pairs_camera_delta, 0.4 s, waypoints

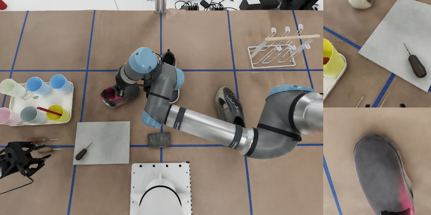R -201 -93 791, -48 17 86, -4 98 -21, 0. L -490 186 736, 29 -7 95, 55 82 -11, 46. Camera 859, 1 -27 -96

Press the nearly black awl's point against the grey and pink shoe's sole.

R: position x=+0 y=+5 z=+8 rotation rx=-0.1 ry=+0.0 rz=-0.1 grip=-1 | L: position x=+0 y=+0 z=+0 grip=-1
